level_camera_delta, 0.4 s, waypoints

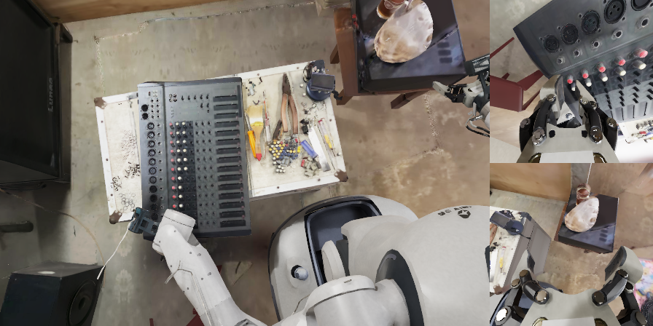R 564 1038 372, -27 57 78, 94 -2 34, 126. L -206 1220 -33, -16 99 6, 34 0 94, 18. Camera 1275, 0 99 13, 100 0 0

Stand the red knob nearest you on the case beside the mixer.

L501507501500500500499
